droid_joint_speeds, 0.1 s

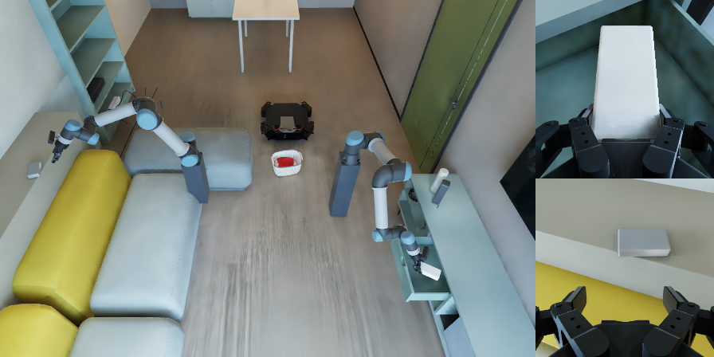R joints -258 -64 78 -148 -86 -4, 321 -1359 815, 21 -66 -72, -95 -31 0, 85. L joints -171 -13 64 -164 -64 -45, 796 973 276, 29 49 -82, 86 -50 1, 62. Camera 1858 -15 2311, -67 0 -74, 0 100 0

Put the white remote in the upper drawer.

[-0.14, 0.47, -0.76, 0.36, 0.16, -0.18, 0.00, 0.06, 0.33, -0.47, 0.11, -0.02, 0.06, 0.74]
